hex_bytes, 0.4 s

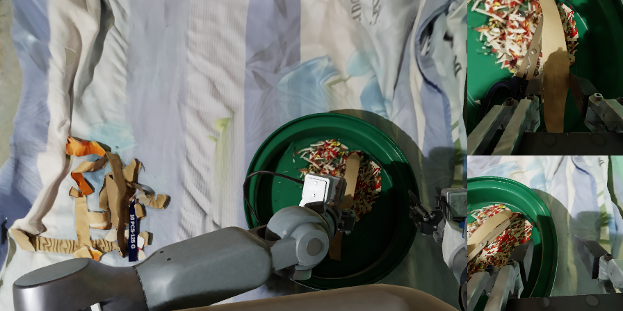R 367 1091 254, -9 70 70, 99 0 12, 52. L 213 1128 226, 39 86 32, 91 -31 -28, 31. Camera 1201, 0 96 29, 100 0 0

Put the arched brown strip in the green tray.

8008008008008008007D07DB7E68617FE80280D8CE
